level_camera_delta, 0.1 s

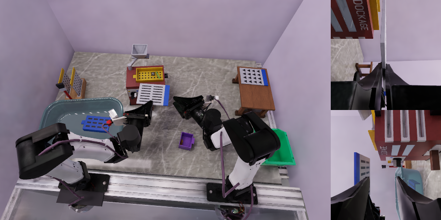R 56 704 448, -56 0 83, 0 100 -1, 39. L -64 658 404, 8 0 100, 0 -100 0, 4. Camera 849, 1 87 50, 100 -1 0

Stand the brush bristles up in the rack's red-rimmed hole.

R503494500492501497501 L500500500500500500496
